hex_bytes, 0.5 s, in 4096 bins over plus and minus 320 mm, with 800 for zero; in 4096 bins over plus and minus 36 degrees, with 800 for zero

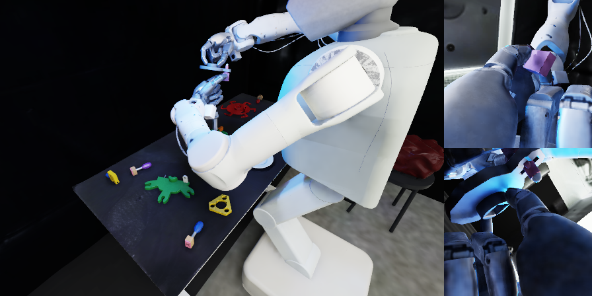R -34 228 809, -14 59 -79, 99 12 -8, 32, tips -48 -74 201, -47 -118 202, -26 -75 100, -5 -78 93, 13 -85 83. L 13 269 792, 85 -50 16, 4 35 94, 20, tips -42 81 195, -41 108 195, -25 77 99, -4 79 94, 15 84 84. Camera 622, 0 62 79, 100 0 0

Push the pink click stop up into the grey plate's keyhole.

800800800800800800FFF8008008008008008008008008008008008008008008007CD8027B6800800800BD98008008007FE807803800800800800800800800800800
